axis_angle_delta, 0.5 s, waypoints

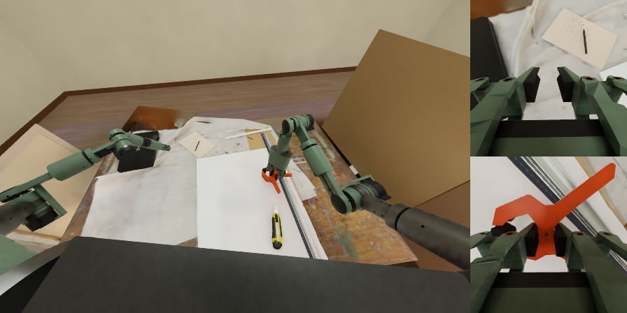R 593 -138 60, -1 0 -100, -57 -82 0, 21. L 705 487 116, 57 -5 -82, -9 -100 -1, 27. Base. Head 5 50. Camera 104 4 778, 65 8 -76, 9 -100 -3

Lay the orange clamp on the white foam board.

right position: -1.9 8.6 -1.3; rotation: 0.31 -0.19 0.93 0.7; gripper: 0.0
left position: 0.0 0.0 0.0; gripper: 2.8
base: 0.0 0.0 0.1
head: -0.1 -0.1
